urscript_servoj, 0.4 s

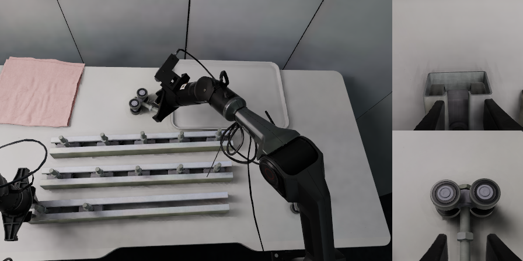R joints 30 134 -104 40 33 -58, 472 56 99, 33 60 -73, 87 -50 -2, 29. L joints 20 85 -27 -1 38 -71, 173 369 54, 0 0 -100, 100 3 0, 29. Camera 28 22 843, 42 -9 -90, -3 -100 9
servoj([0.5290, 2.3469, -1.8082, 0.6985, 0.5709, -1.0117]) # right
rq_move(182) # right
servoj([0.3457, 1.4783, -0.4786, -0.0133, 0.6602, -1.2440]) # left
rq_move(180) # left

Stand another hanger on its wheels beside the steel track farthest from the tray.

servoj([0.5418, 2.4703, -1.8651, 0.7696, 0.5200, -1.0927]) # right
rq_move(179) # right
servoj([0.3495, 1.5093, -0.4731, -0.0226, 0.6498, -1.2358]) # left
rq_move(178) # left
